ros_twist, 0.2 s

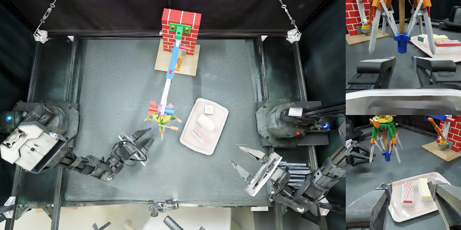R -137 -230 189, 65 75 -13, 76 -65 2, 43. L -42 62 65, 68 -72 -12, -73 -68 -2, 25. Camera -165 -10 877, 23 -1 -97, -1 -100 1

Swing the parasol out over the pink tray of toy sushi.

right_twist: {linear: {x: 0.000, y: 0.000, z: 0.000}, angular: {x: 0.00, y: 0.00, z: 0.00}}
right_gripper: {position: 0.044}
left_twist: {linear: {x: 0.022, y: -0.021, z: -0.003}, angular: {x: 0.00, y: 0.00, z: 0.00}}
left_gripper: {position: 0.026}
